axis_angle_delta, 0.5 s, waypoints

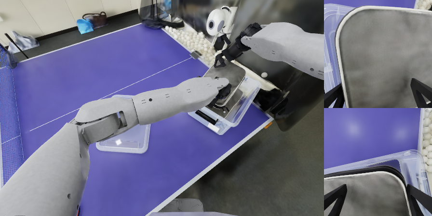R 800 -269 297, 32 23 -92, 59 -81 0, 90. L 624 -200 240, 54 -22 -82, 61 -56 55, 90. Base. Head 0 56. Camera 159 59 819, 55 0 -84, 0 -100 0

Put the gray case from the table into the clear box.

right position: -1.2 -0.4 0.0; rotation: 0.12 0.09 0.99 3.1; gripper: 8.9
left position: -0.6 -1.6 0.2; rotation: -0.22 -0.22 0.95 2.5; gripper: 8.9
base: 0.0 0.0 0.0
